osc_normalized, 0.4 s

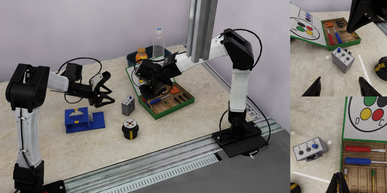R 265 -108 96, 54 13 -83, 26 -97 1, 6. L 315 38 100, -9 -89 -45, -100 9 1, 60. Camera -643 245 909, 72 -27 -64, -36 -93 -1

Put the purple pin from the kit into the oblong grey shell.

[0.013, 0.121, 0.068, 0.090, -0.394, 0.013, 1.00, 0.000, 0.000, 0.000, 0.000, 0.000, 0.000, -0.27]
